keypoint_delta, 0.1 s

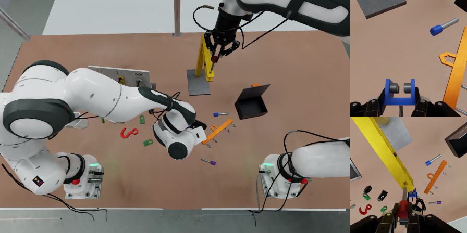R 155 518 447, -12 96 -24, 89 0 -45, 18. L 87 871 248, 25 85 46, 89 -2 -45, 45. Camera 935, -1 93 36, 100 1 0

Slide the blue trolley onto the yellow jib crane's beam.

R500500500516500492484500508 L489489500460503517531501482
